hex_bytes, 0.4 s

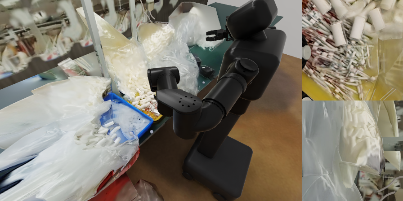R 428 547 1239, -93 27 25, 26 0 96, 94. L 63 699 646, -2 94 35, 100 0 6, 12. Camera 765, 0 72 69, 100 0 0

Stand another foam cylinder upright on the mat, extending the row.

80080080080080080000075B87F79F7C7C6787EED5
